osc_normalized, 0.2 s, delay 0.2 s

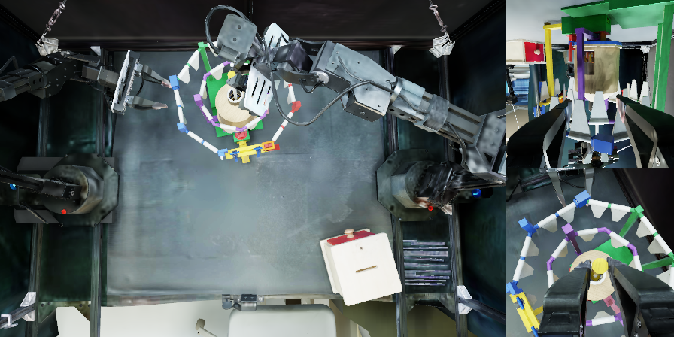R 210 30 305, 23 65 -73, 94 -34 -1, 15. L 232 206 141, -21 -91 -35, 98 -21 -4, 46. Camera -20 6 857, 9 -2 -100, -1 -100 2

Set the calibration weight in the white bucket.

[0.000, 0.000, -0.020, 0.000, 0.000, 0.000, 1.00, 0.000, 0.000, 0.000, 0.000, 0.000, 0.000, -0.53]
